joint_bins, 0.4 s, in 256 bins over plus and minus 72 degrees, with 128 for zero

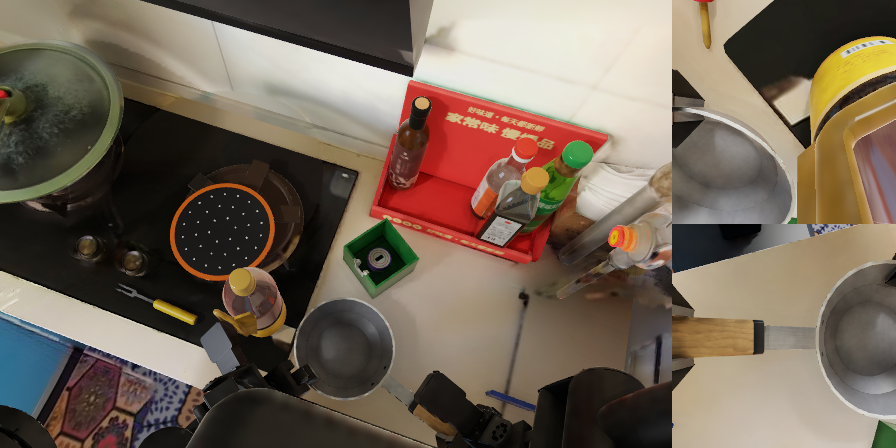R joints 75 -158 -13 -133 -92 4 -30, 200 -147 82, 7 23 -97, 95 -32 0, 30. L joints 41 19 -22 -124 87 4 49, 203 93 28, 42 -27 -87, 72 -48 50, 4. Camera 148 22 886, 36 13 -93, 34 -94 0

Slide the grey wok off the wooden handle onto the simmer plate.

119 115 116 146 80 152 142 0 129 133 126 118 130 124 135 0
